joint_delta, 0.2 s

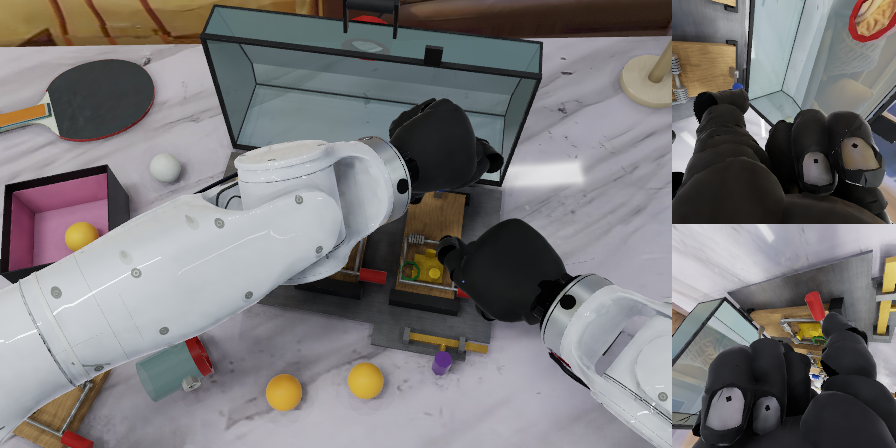R joints -70 -36 29 -102 -65 5 4, 437 -136 71, 25 8 -97, -92 -31 -26, 45, tips -64 -102 192, -52 -159 205, -50 -116 104, -25 -109 113, -14 -107 107. L joints 44 -71 -18 -77 89 -10 -8, 543 -90 141, 43 -13 -89, 54 -75 37, 41, tips -28 111 212, -13 154 213, -23 116 122, -2 109 119, 11 106 111. Camera 158 -5 698, 47 4 -88, 2 -100 -4

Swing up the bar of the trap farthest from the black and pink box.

R454511523479555569489492t502498500i502503499m500500500r500500500 L500500500500500500500499l500500500
